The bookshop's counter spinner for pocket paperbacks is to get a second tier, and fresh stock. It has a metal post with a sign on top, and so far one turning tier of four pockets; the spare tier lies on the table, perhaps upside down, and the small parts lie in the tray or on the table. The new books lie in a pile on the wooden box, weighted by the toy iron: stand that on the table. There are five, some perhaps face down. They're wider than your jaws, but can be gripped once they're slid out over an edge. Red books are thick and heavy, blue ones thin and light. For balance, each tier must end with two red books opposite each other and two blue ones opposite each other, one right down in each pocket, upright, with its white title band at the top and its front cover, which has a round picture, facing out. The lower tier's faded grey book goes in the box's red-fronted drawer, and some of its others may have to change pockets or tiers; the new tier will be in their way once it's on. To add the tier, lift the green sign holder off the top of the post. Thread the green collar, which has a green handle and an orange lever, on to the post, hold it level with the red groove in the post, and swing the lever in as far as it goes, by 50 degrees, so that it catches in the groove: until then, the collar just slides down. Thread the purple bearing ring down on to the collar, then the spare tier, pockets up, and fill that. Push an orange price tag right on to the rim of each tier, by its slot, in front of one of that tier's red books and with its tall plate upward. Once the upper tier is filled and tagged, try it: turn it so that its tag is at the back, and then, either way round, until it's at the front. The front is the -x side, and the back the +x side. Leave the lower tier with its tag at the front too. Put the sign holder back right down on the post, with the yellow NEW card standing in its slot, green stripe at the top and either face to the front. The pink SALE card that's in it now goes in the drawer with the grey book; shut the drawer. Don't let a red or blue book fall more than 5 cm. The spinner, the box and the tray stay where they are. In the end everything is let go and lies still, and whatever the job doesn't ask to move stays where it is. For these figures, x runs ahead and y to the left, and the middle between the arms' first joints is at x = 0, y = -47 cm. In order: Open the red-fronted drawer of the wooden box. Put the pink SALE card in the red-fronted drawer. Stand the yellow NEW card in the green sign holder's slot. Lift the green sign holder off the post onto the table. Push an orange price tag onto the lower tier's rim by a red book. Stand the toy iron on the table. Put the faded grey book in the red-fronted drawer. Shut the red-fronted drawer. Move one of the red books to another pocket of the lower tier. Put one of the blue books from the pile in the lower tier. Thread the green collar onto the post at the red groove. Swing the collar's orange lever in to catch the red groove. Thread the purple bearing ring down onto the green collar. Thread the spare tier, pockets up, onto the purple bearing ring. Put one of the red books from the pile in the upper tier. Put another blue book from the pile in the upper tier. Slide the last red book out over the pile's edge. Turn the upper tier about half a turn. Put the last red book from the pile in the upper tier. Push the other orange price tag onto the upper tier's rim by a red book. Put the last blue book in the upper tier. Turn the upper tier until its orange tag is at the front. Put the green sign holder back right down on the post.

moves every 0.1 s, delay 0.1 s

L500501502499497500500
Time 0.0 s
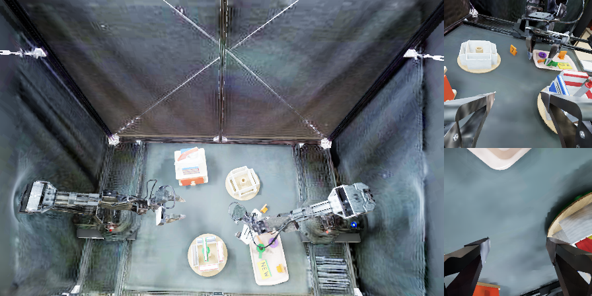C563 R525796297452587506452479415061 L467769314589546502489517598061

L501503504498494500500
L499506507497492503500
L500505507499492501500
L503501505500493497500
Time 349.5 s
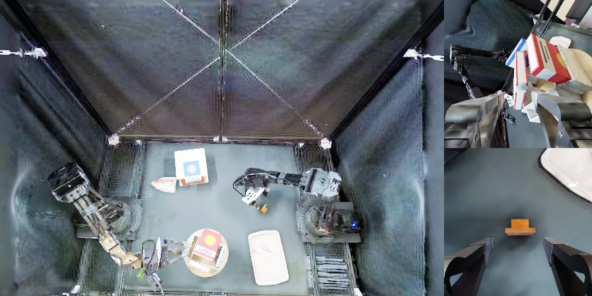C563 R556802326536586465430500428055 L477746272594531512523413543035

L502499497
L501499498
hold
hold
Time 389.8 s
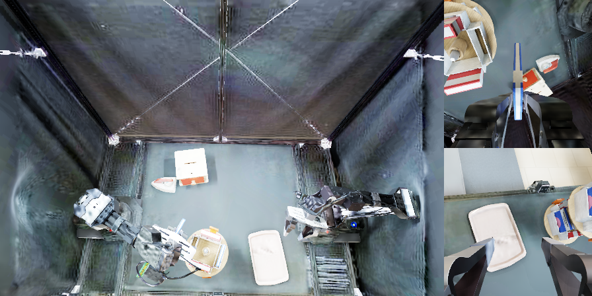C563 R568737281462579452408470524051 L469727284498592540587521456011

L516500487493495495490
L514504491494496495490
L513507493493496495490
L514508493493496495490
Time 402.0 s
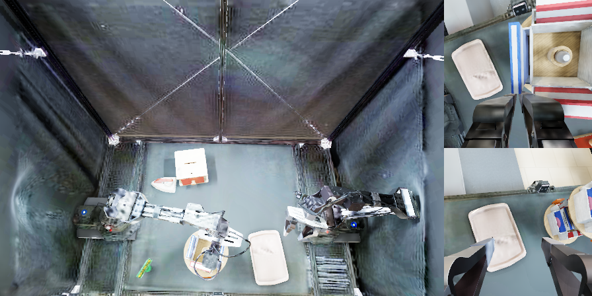C563 R568738281462579452408470524051 L508753279513598486595484474000

L493491507498488500500
L494492506498489500500
L494492505498489500500
L495492504498492499500
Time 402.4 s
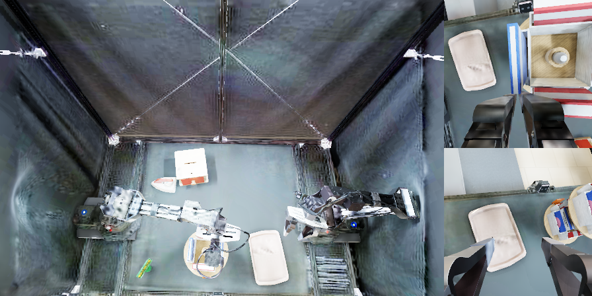C563 R568738281462579452408470524051 L506753282513598487598486489000

L495491504498493499500
L494491503498492499500
L495491503498491499500
L495490502499492498500
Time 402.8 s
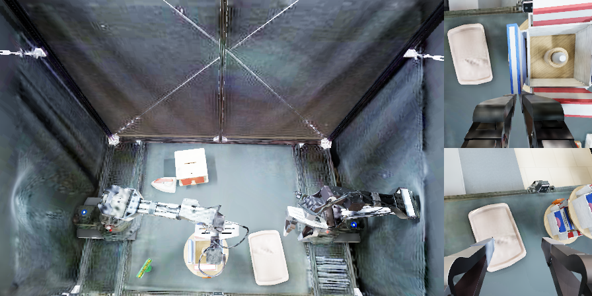C563 R568738281462579452408470524051 L505753283513598486599487499000

L497491501499495498500
L498491500499498498500
L498492500
L498492500
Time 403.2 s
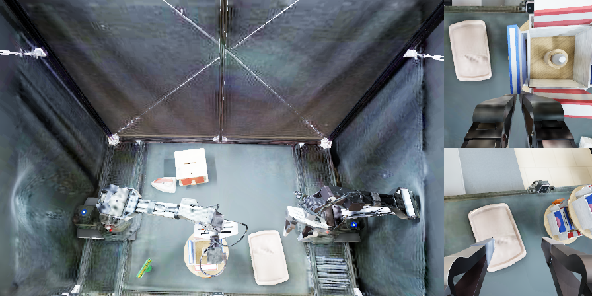C563 R568738281462579452408470524051 L504753284514598486599487504000

L498491500
L499493500
L499496500
hold
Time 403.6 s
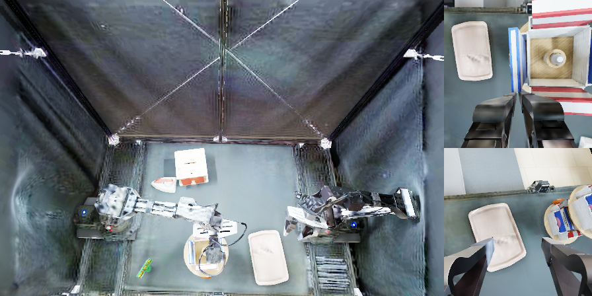C563 R568738281462579452408470524051 L504751284515598486599486505000

hold
hold
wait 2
L497500503499494501500
L494501506499489502500
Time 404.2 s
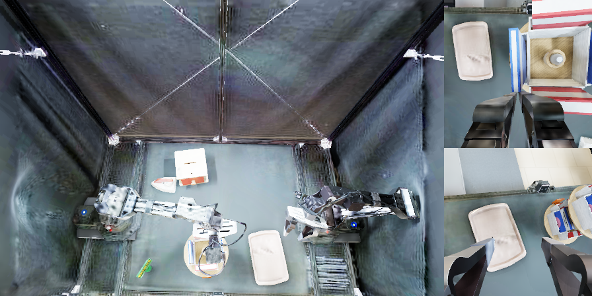C563 R568738281462579452408470524051 L504751284515598486599486506000

L491502508498484503500
L489502509497481503500
L489501509497480502500
L488501508497479503500
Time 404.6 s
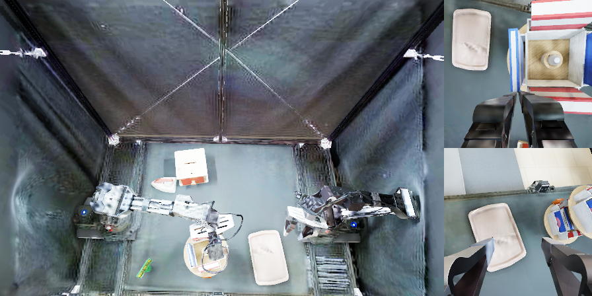C563 R568738281462579452408470524051 L500750286515598486596489527000

L488501506497479503500
L487502505497480503500
L486502503497480503500
L486503501497480503500
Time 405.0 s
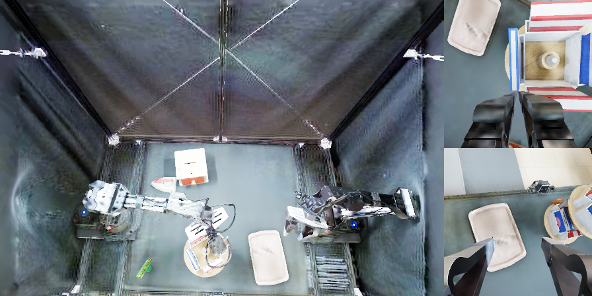C563 R568738281462579452408470524051 L495750288515598486585494552000

L486503500497480503500
L487502500497481503500
L487503498497481503500
L487504497497480503500
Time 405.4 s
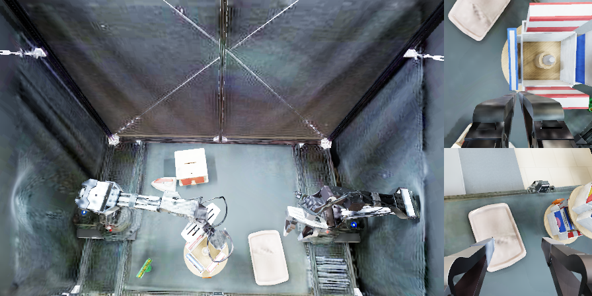C563 R568738281462579452408470524051 L491750289515598486570499571000

L487503496497480503500
L486503495497481503500
L486504494497481503500
L487503492497481503500
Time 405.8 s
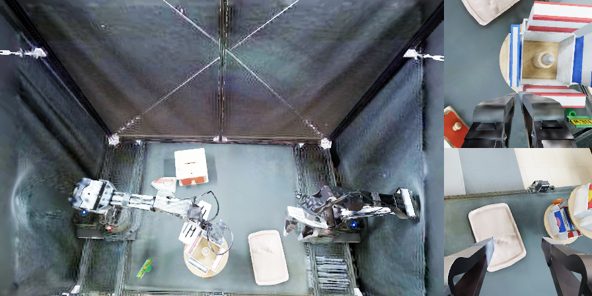C563 R568738281462579452408470524051 L485750288516598486545506589000

L488504491497481503500
L488504490498481503500
L489504490498481503500
L489504489498482503500
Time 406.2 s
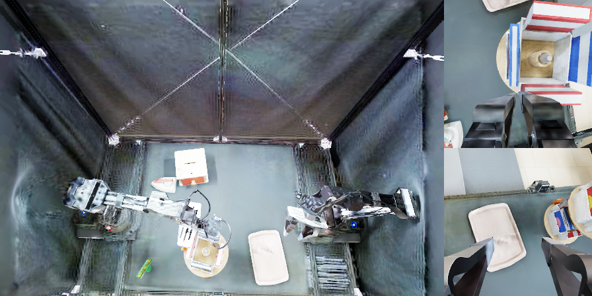C563 R568738281462579452408470524051 L481750286516598485522511597000

L491505490498481504500
L491505488498481504500
L492505488498481504500
L492505487498482503500
